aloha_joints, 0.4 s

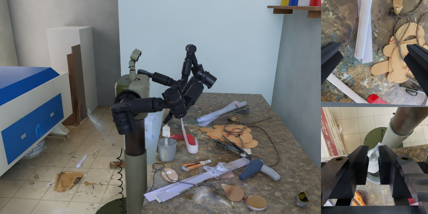R joints 14 67 18 -78 134 119 -96, 280 -231 261, -51 13 -85, 17 98 6, 13. L joints -166 -109 84 -97 30 147 -41, 553 409 263, 38 0 -92, 76 -57 31, 78. Torso joints 243. Base. Camera 336 -1722 887, -6 94 -34, 100 6 0
[-2.894, -1.900, 1.473, -1.686, 0.524, 2.565, -0.718, 1.00, 0.239, 1.175, 0.310, -1.361, 2.334, 2.081, -1.671, 0.16, 0.243, 0.000, 0.000, 0.000]

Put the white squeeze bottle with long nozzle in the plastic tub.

[-2.894, -1.900, 1.473, -1.686, 0.524, 2.565, -0.718, 1.00, 0.204, 1.161, 0.295, -1.399, 2.307, 2.046, -1.685, 0.09, 0.243, 0.000, 0.000, 0.000]
